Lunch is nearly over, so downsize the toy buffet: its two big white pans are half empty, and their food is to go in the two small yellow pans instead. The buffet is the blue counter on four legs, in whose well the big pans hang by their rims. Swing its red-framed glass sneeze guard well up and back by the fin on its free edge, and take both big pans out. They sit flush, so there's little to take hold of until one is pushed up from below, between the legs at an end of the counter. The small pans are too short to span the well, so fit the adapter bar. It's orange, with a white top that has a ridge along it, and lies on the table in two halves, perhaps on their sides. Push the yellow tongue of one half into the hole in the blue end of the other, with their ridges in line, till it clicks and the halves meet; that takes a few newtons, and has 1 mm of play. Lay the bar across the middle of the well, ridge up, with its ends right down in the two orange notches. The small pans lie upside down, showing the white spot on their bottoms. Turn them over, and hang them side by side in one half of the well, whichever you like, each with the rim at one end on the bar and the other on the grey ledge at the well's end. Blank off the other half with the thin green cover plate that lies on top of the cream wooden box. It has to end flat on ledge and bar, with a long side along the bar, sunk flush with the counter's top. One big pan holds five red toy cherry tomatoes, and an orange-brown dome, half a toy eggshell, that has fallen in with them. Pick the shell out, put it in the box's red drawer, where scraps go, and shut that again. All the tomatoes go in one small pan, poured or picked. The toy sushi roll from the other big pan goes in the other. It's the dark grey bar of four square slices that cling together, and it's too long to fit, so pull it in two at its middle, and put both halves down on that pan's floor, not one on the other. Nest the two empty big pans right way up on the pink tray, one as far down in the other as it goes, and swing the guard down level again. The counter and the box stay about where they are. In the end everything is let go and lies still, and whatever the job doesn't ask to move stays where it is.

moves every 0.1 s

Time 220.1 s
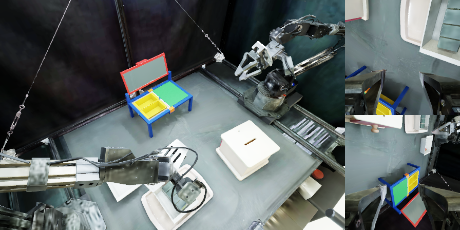C550 R560605387433568469554573542054 L501636317520585549565451558052

R497506499501500497500 L511513473490501511500
R497506499501500497500 L511514472487501512500
R497506499501500497500 L512517466484501514500
R497506498500500497500 L512517465484502514500
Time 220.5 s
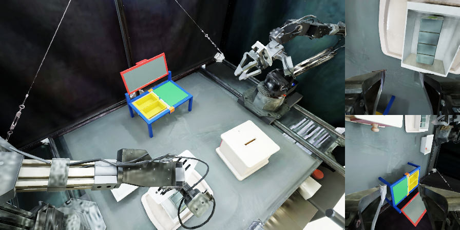C550 R560606387433568469554573542054 L503640307508594534570471565052

R497506498500500497500 L509511477489501510500
R497506498500500497500 L508510480490501509500
R497506498500500497500 L509510481489501508500
R497506498500500497500 L509511481489501508500
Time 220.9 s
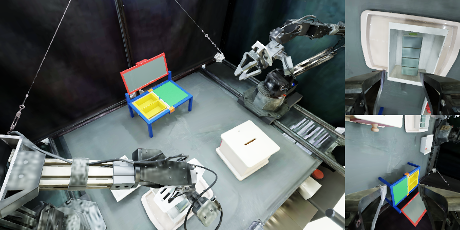C550 R560605387433568469554573542054 L504643300498598520573488568052

R497506498500500497500 L507513486492501506500
R497506497500499497500 L506514491495502504500
R497506497500499497500 L505513494497502503500
R497506498500500497500 L506512495498502503500
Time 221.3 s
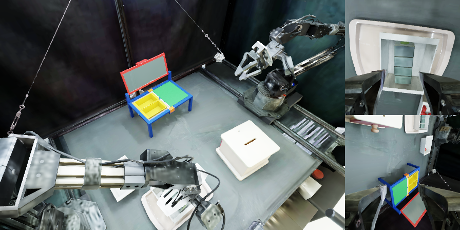C550 R560605387433567469554573542054 L505646297493599513573496568052

R497506499501500497500 L505512496498502502500
R497506499501500497500 L504512496498502502500
R497506499500500496500 L505511497498502502500
R497506498500500496500 L504510498498502502500
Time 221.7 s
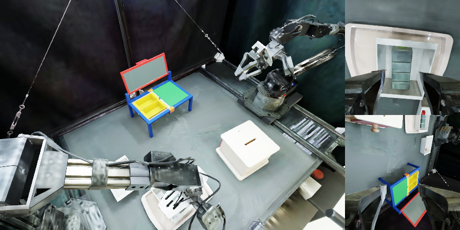C550 R560606387433568469554573542054 L505649295491599510573499568052

R497507499500500497500 L504508499
R496506499 L505505500
R497506498501500497500 L505504501
R497507499501500496500 L504504501
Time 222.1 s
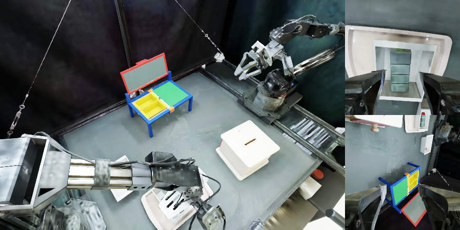C550 R560606387433568469554573542054 L505649295491599509573501568052

R497506498500500497500 L504504501
R497506497500500497500 L504504501
R497506498501500497500 L504504501
R497506498501499497500 L504504501
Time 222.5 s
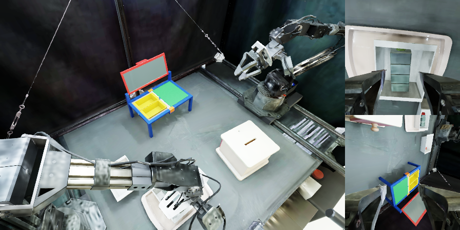C550 R560606388433568470554573542054 L505649295491599509573501568052

R497506497500499497500 L504504501
R497506497500499497500 L504504501
R497506499500500496500 L503502501
R497506499501500497500 L502501501
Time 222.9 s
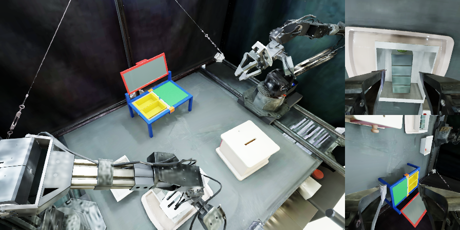C550 R560606387433568469554573542054 L506650295490599509574501567052

R497506499501500497500
R497506498501500497500
R497506497500500497500
R497506497500499497500
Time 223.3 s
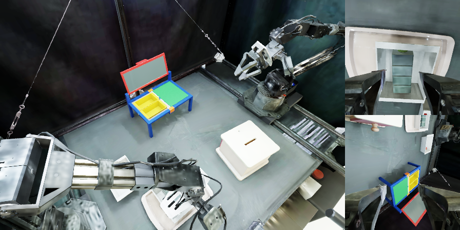C550 R560606387433568469554573542054 L506650295490599510574501567052

R497506498500499497500
R497506498500499497500
R497506499500500497500
R497507499501500496500
